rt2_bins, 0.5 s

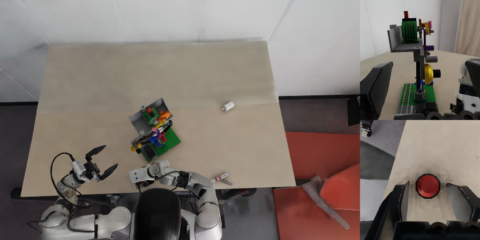R 180 119 22, -18 48 -86, 93 36 1, 41. L 226 211 241, 62 -77 13, -78 -63 -1, 78. Camera 26 -43 1092, 38 1 -92, 4 -100 1

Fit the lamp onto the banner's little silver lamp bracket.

0 128 128 128 130 129 128 255 128 128 128 128 128 128 4
